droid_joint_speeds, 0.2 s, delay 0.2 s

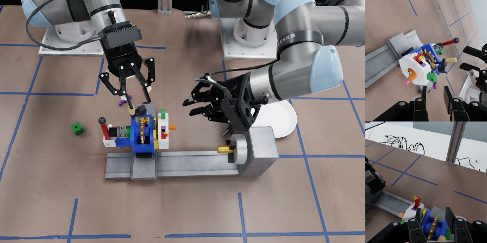R joints 106 -89 129 -182 -83 -7, 512 -55 257, 71 33 -62, 44 -90 2, 44. L joints -87 -102 -98 -85 44 40, 524 73 253, -15 -73 -67, -44 -55 71, 28. Camera 869 17 792, -49 6 -87, 2 100 5

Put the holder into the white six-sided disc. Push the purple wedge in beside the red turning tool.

[-0.36, -0.14, 0.05, 0.28, 0.55, -0.51, 0.50, -0.04, 0.12, -0.29, 0.44, -0.10, -0.10, 0.68]
